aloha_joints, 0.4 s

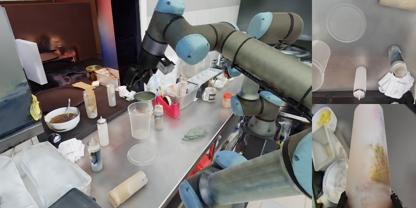R joints 40 -94 140 -174 -105 -109, 356 -634 180, 18 -62 -77, -76 41 -50, 46. L joints 73 -126 111 -102 -83 -15, 373 370 431, 47 0 -88, -1 100 -1, 87. Camera -100 873 732, 53 -70 -48, -80 -61 0
[1.272, -2.202, 1.938, -1.788, -1.447, -0.267, 1.00, 0.701, -1.647, 2.440, -3.029, -1.833, -1.904, 0.52]

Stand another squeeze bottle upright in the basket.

[1.272, -2.202, 1.938, -1.788, -1.447, -0.267, 1.00, 0.891, -1.793, 2.322, -2.816, -1.874, -1.162, 0.07]
